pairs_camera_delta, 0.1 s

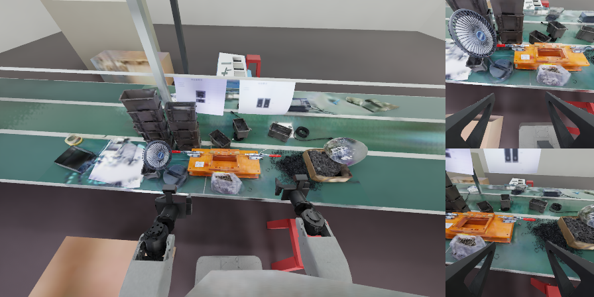R 297 146 664, -2 -51 86, 100 -3 1, 89. L -188 206 606, 0 -27 96, 100 1 1, 89. Base. Camera 884, 1 -62 -79

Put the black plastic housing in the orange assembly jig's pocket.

L: rotation rx=+0.1 ry=+0.0 rz=+0.0 grip=-1 | base forward=+9 left=+3 turn_left=+1.1
